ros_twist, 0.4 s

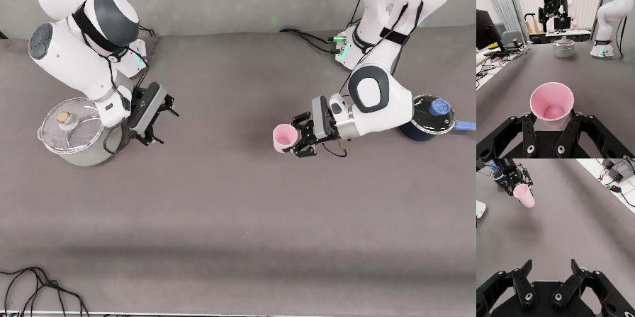R 469 -198 291, 5 39 -92, 88 -46 -15, 89. L 466 152 186, -1 -81 -58, -100 2 -1, 69. Camera 802 32 935, -35 -4 -94, 0 100 -4

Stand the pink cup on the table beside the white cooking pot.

right_twist: {linear: {x: -0.017, y: 0.126, z: -0.062}, angular: {x: 0.15, y: -0.18, z: 0.41}}
right_gripper: {position: 0.089}
left_twist: {linear: {x: -0.018, y: -0.131, z: -0.001}, angular: {x: 0.00, y: 0.00, z: 0.00}}
left_gripper: {position: 0.029}
